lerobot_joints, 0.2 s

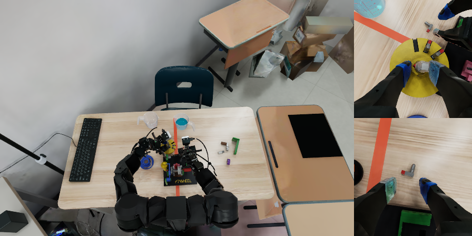R joints 30 2 -40 39 30 -15 -22, 397 -57 25, 62 10 -78, 16 -99 1, 32. L joints -52 -18 73 36 -39 -39 14, 398 44 87, 28 -58 -77, -90 -44 1, 24. Camera -87 -10 1242, 50 0 -87, -3 -100 -2
{"right_j1.pos": 29.9, "right_j2.pos": 1.7, "right_j3.pos": -40.2, "right_j4.pos": 38.6, "right_j5.pos": 29.8, "right_j6.pos": -14.7, "right_j7.pos": -21.6, "right_grip.pos": 35, "left_j1.pos": -52.4, "left_j2.pos": -17.9, "left_j3.pos": 72.8, "left_j4.pos": 36.2, "left_j5.pos": -39.3, "left_j6.pos": -39.2, "left_j7.pos": 14.0, "left_grip.pos": 26}

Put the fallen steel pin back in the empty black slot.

{"right_j1.pos": 30.8, "right_j2.pos": 0.9, "right_j3.pos": -39.9, "right_j4.pos": 36.1, "right_j5.pos": 30.2, "right_j6.pos": -13.7, "right_j7.pos": -20.6, "right_grip.pos": 36, "left_j1.pos": -52.4, "left_j2.pos": -17.9, "left_j3.pos": 72.8, "left_j4.pos": 36.2, "left_j5.pos": -39.3, "left_j6.pos": -39.2, "left_j7.pos": 14.0, "left_grip.pos": 11}
